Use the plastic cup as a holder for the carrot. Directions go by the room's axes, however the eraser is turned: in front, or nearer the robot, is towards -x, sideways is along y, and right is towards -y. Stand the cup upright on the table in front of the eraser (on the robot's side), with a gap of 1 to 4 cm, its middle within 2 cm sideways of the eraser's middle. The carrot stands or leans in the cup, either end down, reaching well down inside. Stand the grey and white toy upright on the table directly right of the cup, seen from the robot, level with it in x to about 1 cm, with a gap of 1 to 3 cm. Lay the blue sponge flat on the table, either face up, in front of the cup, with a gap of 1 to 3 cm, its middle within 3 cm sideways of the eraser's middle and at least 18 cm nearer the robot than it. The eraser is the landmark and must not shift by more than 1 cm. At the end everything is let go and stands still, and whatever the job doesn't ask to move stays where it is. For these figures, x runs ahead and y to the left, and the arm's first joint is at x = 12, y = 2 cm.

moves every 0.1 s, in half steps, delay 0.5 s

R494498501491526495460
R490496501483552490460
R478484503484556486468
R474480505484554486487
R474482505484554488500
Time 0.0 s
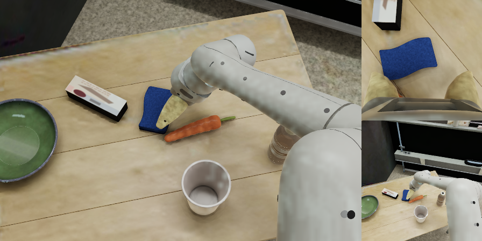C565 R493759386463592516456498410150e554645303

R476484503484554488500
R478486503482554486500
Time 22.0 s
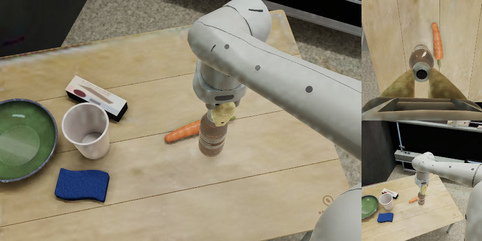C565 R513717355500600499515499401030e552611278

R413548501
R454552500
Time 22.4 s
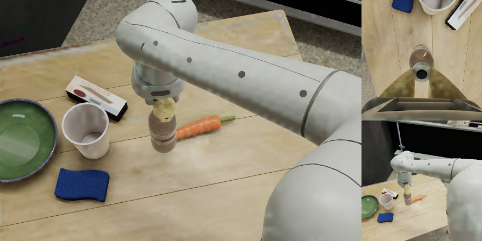C565 R487715357500600500515500401030e540611287

R498510498
hold
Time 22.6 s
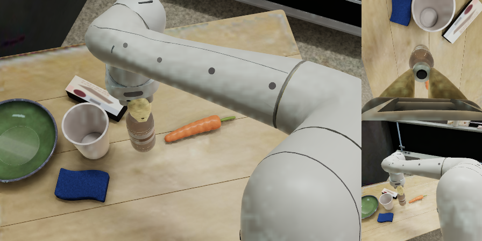C565 R476718357500600500516500401030e535613291

hold
hold
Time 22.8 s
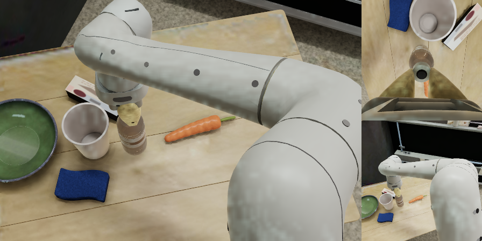C565 R473723357500600500516500401030e532615294

hold
hold
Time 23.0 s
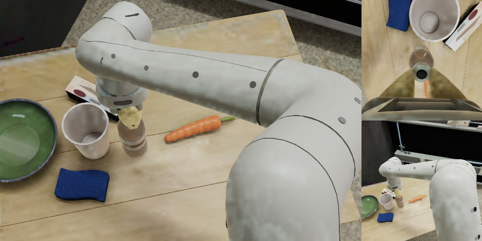C565 R473725357500600500517500401030e532616294

hold
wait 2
R500512500
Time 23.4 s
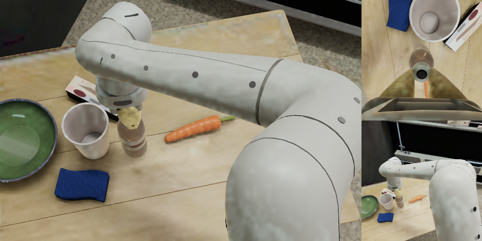C565 R472725357500600500517500401030e532616294

R498524500
R500528498
R500524498
R502514498
R502506498
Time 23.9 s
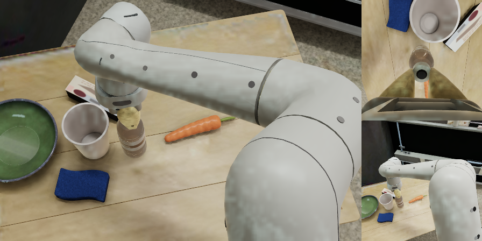C565 R472725357500600500517500401030e532616295

hold
hold
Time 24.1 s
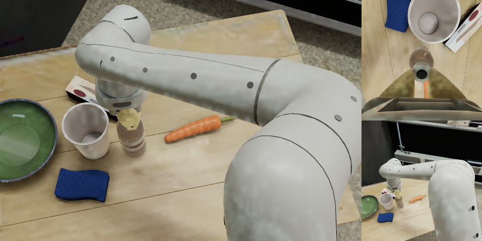C565 R472728357500600500517500401030e531617295

hold
hold
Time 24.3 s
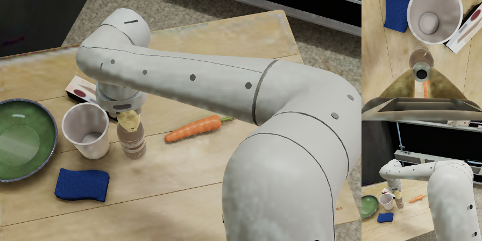C565 R472729357500600500517500401030e531617296

R500502498500500500520
R500502498500500500520
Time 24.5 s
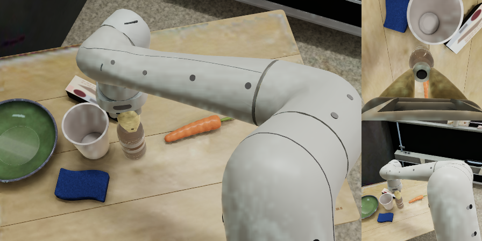C565 R472730357500600500517500401030e531618296

R500500500500500500517
hold
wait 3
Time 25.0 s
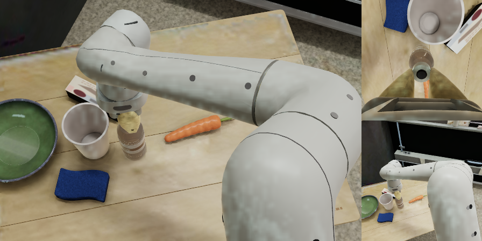C565 R472730357500600500517500401039e531618296

R500474500
R500450500
